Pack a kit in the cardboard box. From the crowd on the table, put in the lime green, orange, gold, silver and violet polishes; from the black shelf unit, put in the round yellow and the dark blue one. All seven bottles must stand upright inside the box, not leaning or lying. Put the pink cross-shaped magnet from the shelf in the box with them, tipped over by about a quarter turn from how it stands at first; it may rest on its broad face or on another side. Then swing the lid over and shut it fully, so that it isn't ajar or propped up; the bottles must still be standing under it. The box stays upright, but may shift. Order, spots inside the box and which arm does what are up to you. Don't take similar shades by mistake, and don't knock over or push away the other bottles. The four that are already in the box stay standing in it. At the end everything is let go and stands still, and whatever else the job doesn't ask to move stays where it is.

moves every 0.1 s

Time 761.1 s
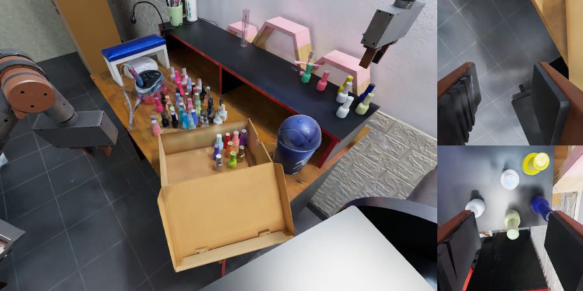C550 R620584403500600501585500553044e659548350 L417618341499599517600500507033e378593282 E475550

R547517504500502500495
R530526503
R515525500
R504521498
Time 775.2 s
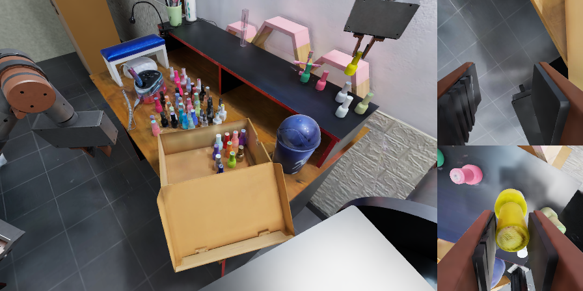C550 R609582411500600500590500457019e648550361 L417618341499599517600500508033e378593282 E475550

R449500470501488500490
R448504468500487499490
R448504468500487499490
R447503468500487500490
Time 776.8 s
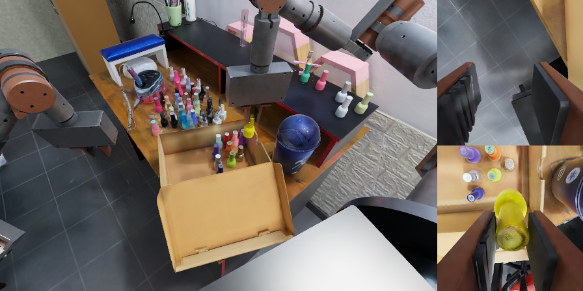C550 R522604357500600500598500517019e589560381 L417618341499599517600500508033e378593282 E475550

R472537480
R481527486
R488517491
R494508496
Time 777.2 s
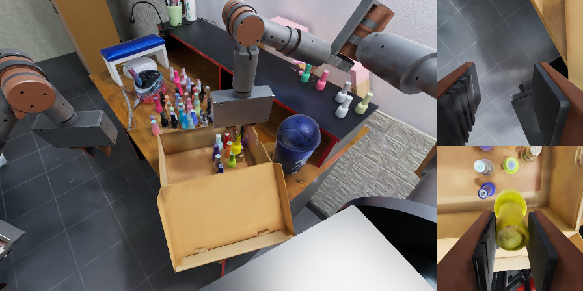C550 R514614352500600500598500518019e581567380 L417618341499599517600500508033e378593282 E475550

R499501499
hold
hold
R499515501
R499529501
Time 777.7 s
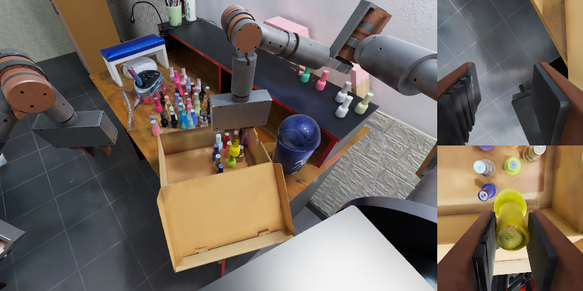C550 R513619352500600500598500518019e581569380 L417618341499599517600500508033e378593282 E475550

R502543500
R502552500
R502550499
R502545499e505530493
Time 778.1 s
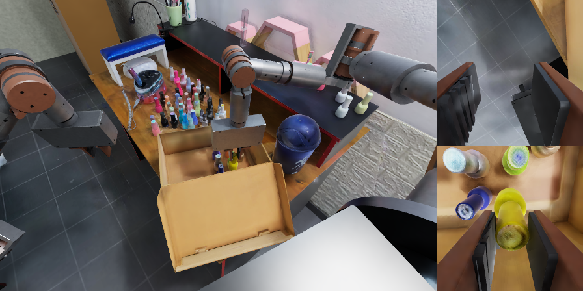C550 R513639352500600501598500518019e584580378 L417618341499599517600500508033e378593282 E475550

R502532499e503523494
R501522498
R500515500
R501512500
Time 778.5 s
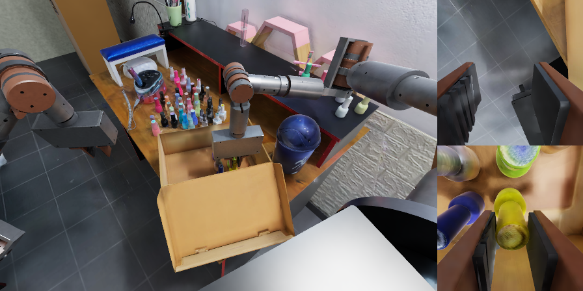C550 R514648352500600500598500518019e586586376 L417618341499599517600500508033e378593282 E475550

R501506500
R500502500
R500501500501499500518
R500501500500500500518
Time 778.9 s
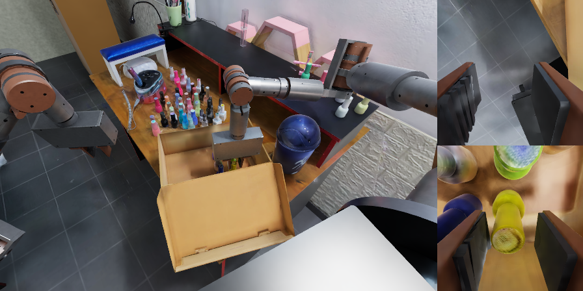C550 R514650352500600501598500518034e586586376 L417618341499599517600500508033e378593282 E475550

R500500499500500500506
hold
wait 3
R500484500
R500468500
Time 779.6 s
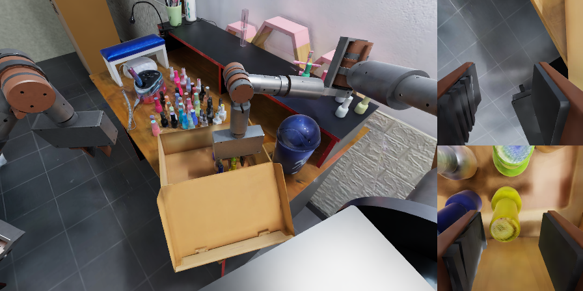C550 R514645352501600501598499519036e585584377 L417618341499599517600500508033e378593282 E475550

R498452501
R498442501
R499439502
R501438503501500500500e486474504
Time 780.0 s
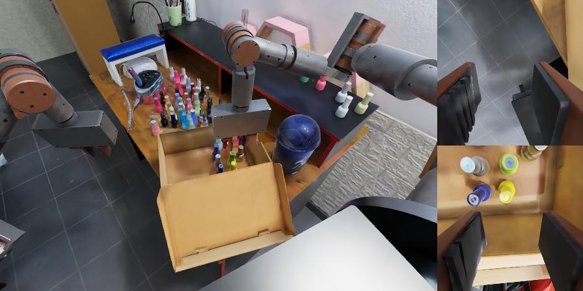C550 R515621353501600501598498519036e583573379 L417618341499599517600500508033e378593282 E475550

R514448518507503500500e501474504
R525460532512505501500
R534472541515506500500
R539482545517507499500
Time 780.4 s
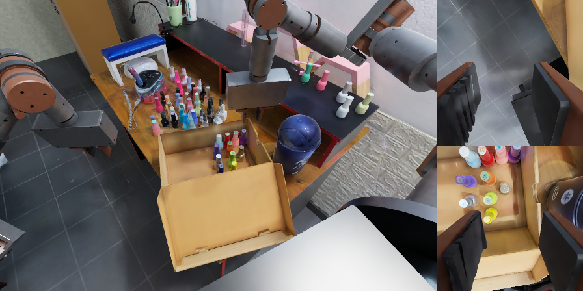C550 R526605366502598519599496510036e590562381 L417618341499599517600500508033e378593282 E475550

R542485546517507499500
R541484546517507499500e546478496
R541485546517507499500e545479493
R542484546517507499500
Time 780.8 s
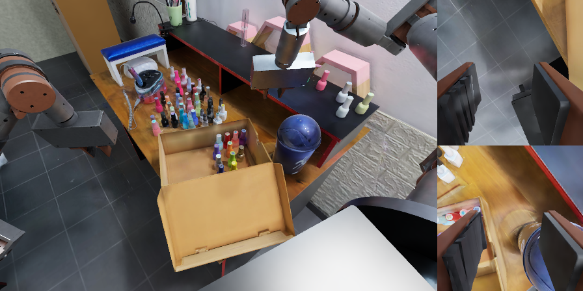C550 R544599387506590543600493499036e609554379 L417618341499599517600500508033e378593282 E475550

R543484545517507499500
R543485545517507499500
R542485545517507500495
R543485544517507500495
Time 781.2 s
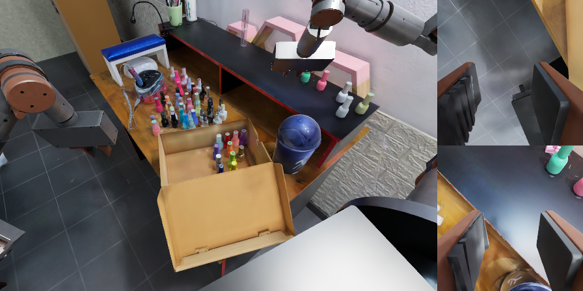C550 R561592407512575565599495487033e626552374 L417618341499599517600500508033e378593282 E475550

R544485544517508499500
R543485544516508499500
R542487545516507499500
R541491545515507498500
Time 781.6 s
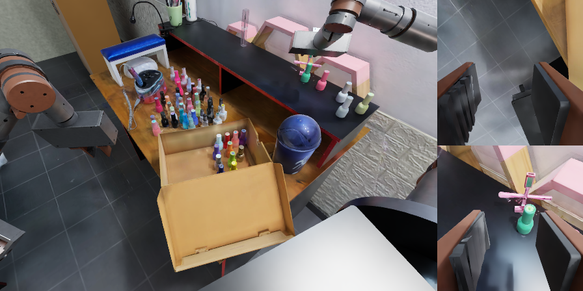C550 R579585428520556580597499476033e640552367 L417618341499599517600500508033e378593282 E475550

R533501541510505499500
R523510538505502500500
R515512527
R509510517
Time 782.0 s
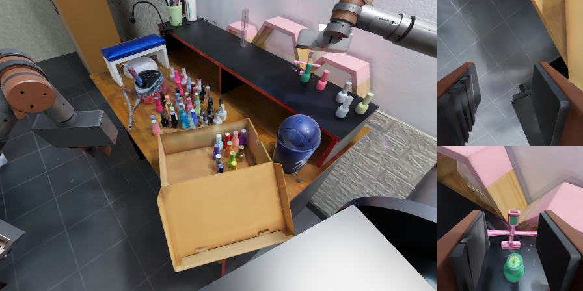C550 R587588442523550584596501473032e645554363 L417618341499599517600500508033e378593282 E475550

R504506508
R501502501
R500500500
hold
R502510504501502500500
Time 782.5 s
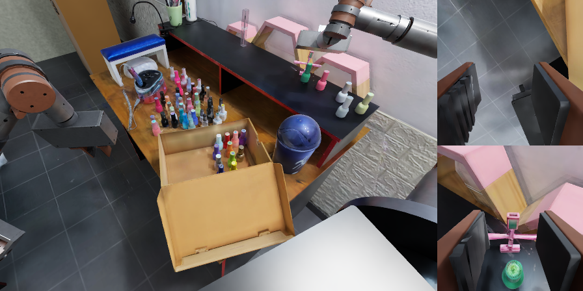C550 R589590444524550583596501472032e645554363 L417618341499599517600500508033e378593282 E475550

R504520509501503500500
R505518510499502499505
R504513509499501499505
R504509511
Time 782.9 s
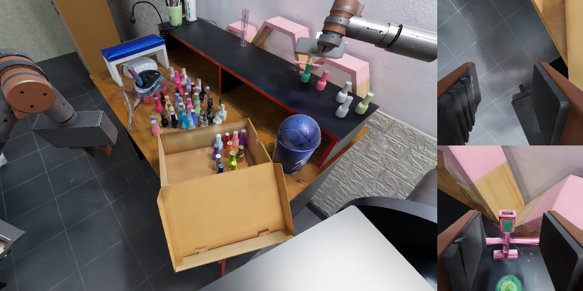C550 R591596448527549583595500470037e644556364 L417618341499599517600500508033e378593282 E475550

R504508511
R504507510500500500489
R504507510500500500489
R503504506500500500478
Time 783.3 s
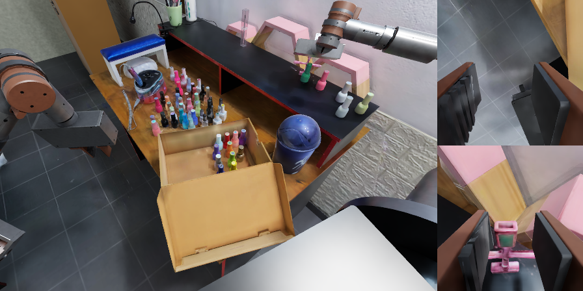C550 R592599453527549583595500469021e644557364 L417618341499599517600500508033e378593282 E475550

R501502502500500500481
R500500501500500500494
R500500500500500500494
R500500500500500500494
hold
R500484500
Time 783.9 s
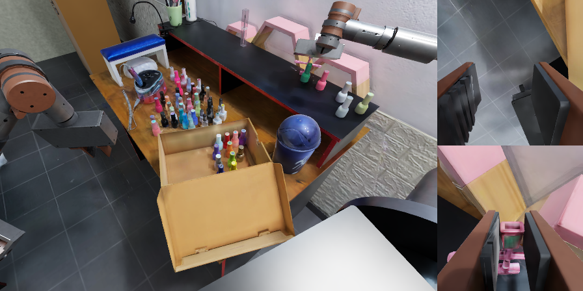C550 R592599453527550583595500470015e644556364 L417618341499599517600500508033e378593282 E475550

R500468500
R499451501
R498441500
R481459486494499502490
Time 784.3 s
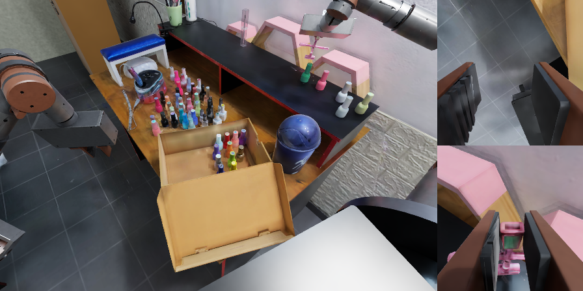C550 R591580451527552581595499469015e642553365 L417618341499599517600500507033e378593282 E475550

R464481473488497502490
R454494467485495502490
R449503462483495503490
R448506461483495502490e458503521
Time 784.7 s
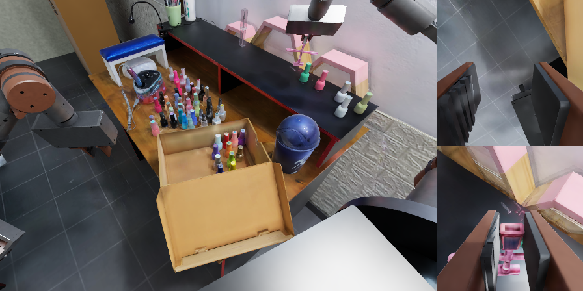C550 R573578436521571568597495476014e629550372 L417618341499599517600500508033e378593282 E475550

R448505462483495502490e455505520
R448508461482495502490
R449507461482495502490
R449506461482495503490
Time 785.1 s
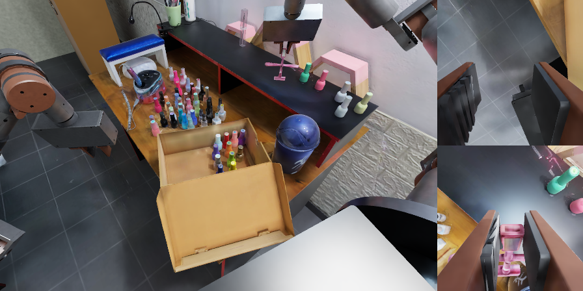C550 R551582418515587546598491485014e609551379 L417618341499599517600500508033e378593282 E475550

R448506460482495502490
R449507460482495502490
R449507460483495502490
R449507460483495502490
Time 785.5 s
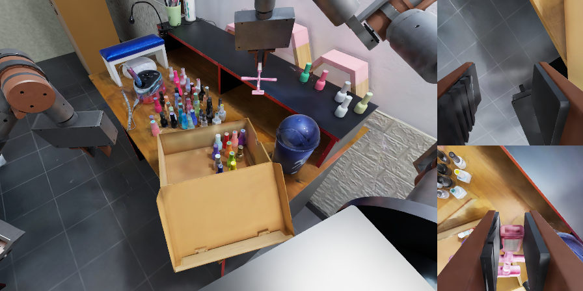C550 R529585401510597522599491494014e588552381 L417618341499599517600500508033e378593282 E475550

R449507459482495502490e457497497
R450509459482495502490e460497495
R452509460483495502490
R453516461483495502490
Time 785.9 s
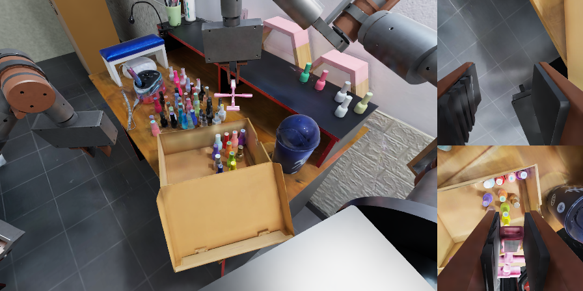C550 R508589383507600495600494503014e570554379 L417618341499599517600500508033e378593282 E475550

R454523462484496501490
R457530464486497501490
R459535465487496501490e470518489
R463541468489497501490e473520488
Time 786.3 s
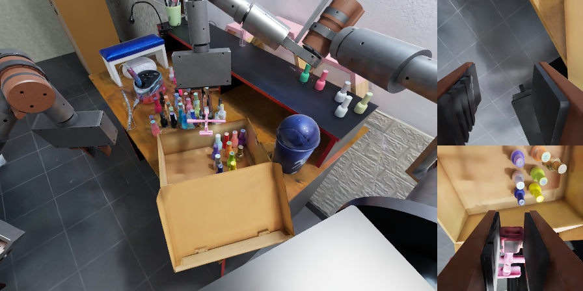C550 R489603368505597475600497508014e555562374 L417618341499599517600500508033e378593282 E475550

R466544471491498500490
R470542474491497500490
R474538476492497501490
R482528483495499500490
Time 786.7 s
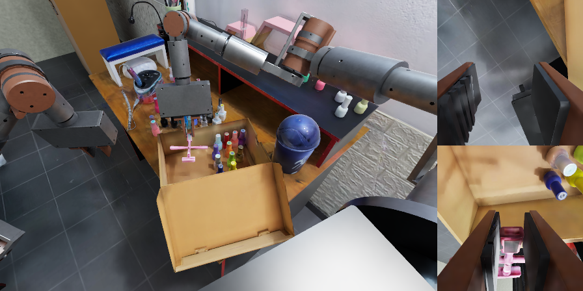C550 R477620358505593464599499512014e546571369 L417618341499599517600500508033e378593282 E475550

R489518489497499500490
R494508494
R499501499
hold
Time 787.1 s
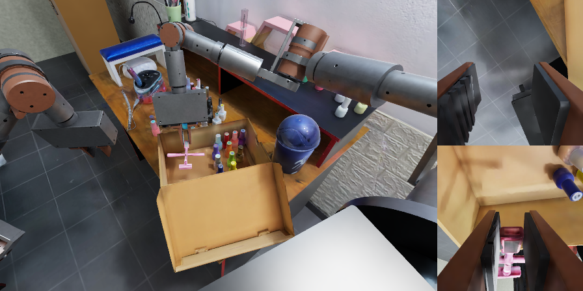C550 R475623355506592462599499513014e544574367 L417618341499599517600500508033e378593282 E475550

hold
R498514500500501500490
R496527500
R499537500
R500542500
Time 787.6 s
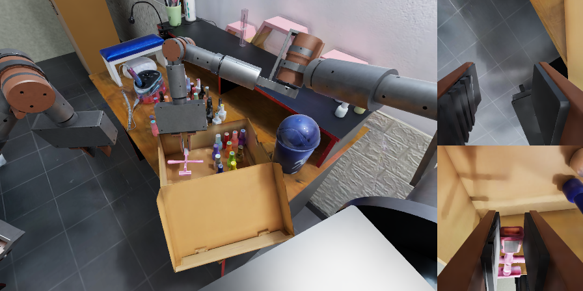C550 R474635356505593462599500512014e544579366 L417618341499599517600500508033e378593282 E475550

R501543499
R501544499
R501538499
R501532499
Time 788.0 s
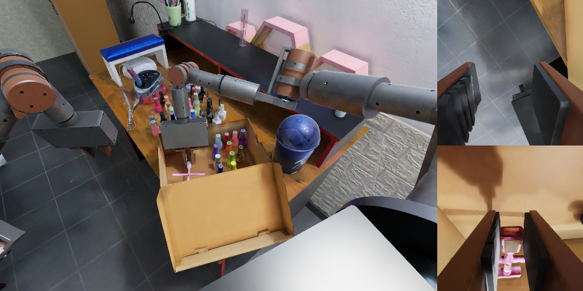C550 R474653356505592462599500512014e545586363 L417618341499599517600500508033e378593282 E475550

R501523499
R501515499
R501512500
R500511500
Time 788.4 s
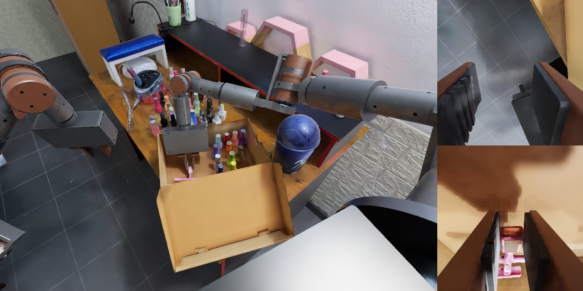C550 R474659356505592462599500512014e544589362 L417618341499599517600500508033e378593282 E475550

R500507499500501500516e498507496
R500503499500501499516e499506497
R499501499499500500506
hold
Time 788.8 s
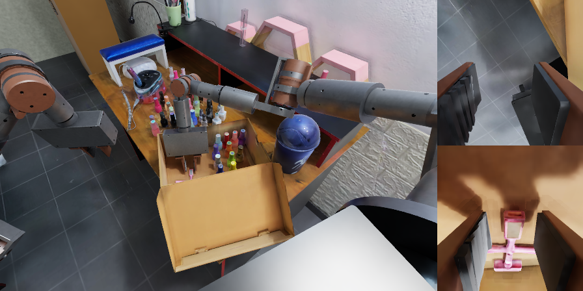C550 R474661356505592462599499511030e544591361 L417618341499599517600500508033e378594281 E475550

hold
hold
R500483500 L509507490501502495500
R501467500 L518514479503505490500
R499451501 L526522468504508483500
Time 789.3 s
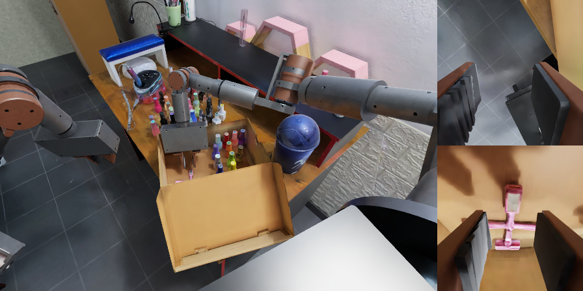C550 R474651355506592461599499512030e544587362 L423621334511597521599488501033e376602276 E475550

R499441501 L532527461505511478500
R500437502 L531529459506513474508e482560447
R501436503 L530528458507514472509e482560436
R519446507504502500505 L526527459507513471510
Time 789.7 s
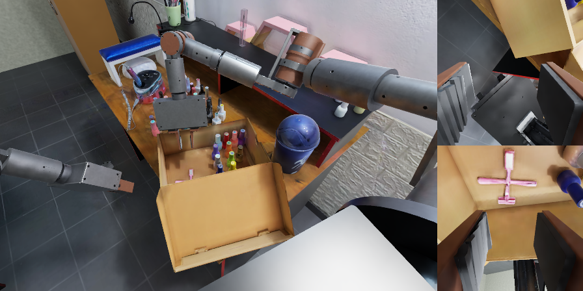C550 R476625355505593462599499512031e546577367 L438632318553581525584451478044e371626253 E475550

R537456510506503500505e532494519 L524526462506513471508
R550470513507504501507e545502521 L522525464506514471510
R557480516507505501506 L519523466506514471509
R560484517507505500508 L517521468506513471512
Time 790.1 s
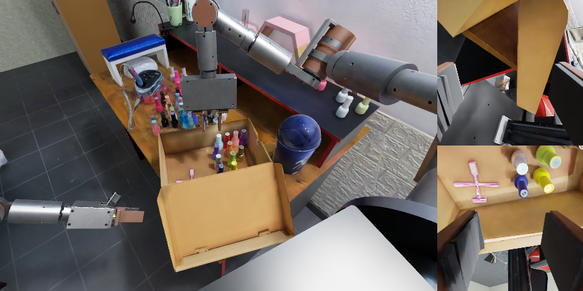C550 R498612361503596472600498505042e564575375 L448640303588545516547425453061e371642225 E475550

R560483517508505500507 L516519469505513471510
R560483517508505500508 L513515476504510477507
R559483516508505500507 L508510485503507484500
R561482517508505500508e563477505 L504505492501504492500
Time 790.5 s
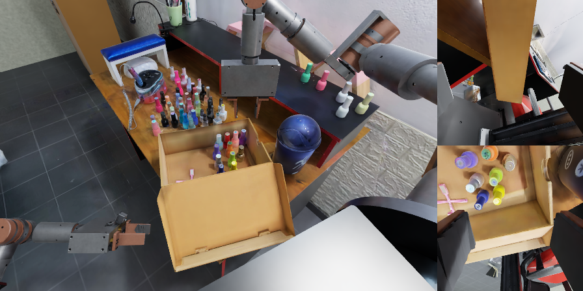C550 R524605368501599483600499498055e589572380 L453646294599516504516419444071e375646215 E475550

R561482517508506500506e566473501
R561482517508506499508
R560482516508505499507
R554483514507505500507
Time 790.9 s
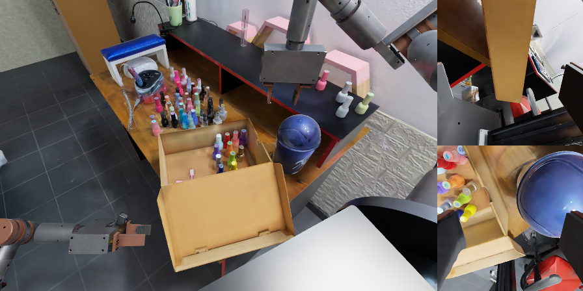C550 R549597375501600494599499489066e614562378 L453646294599515504515419444071e376646215 E475550

R550485513506505500505
R536490509505503500500e540482485
R524493506503502500500e528485488
R512495503
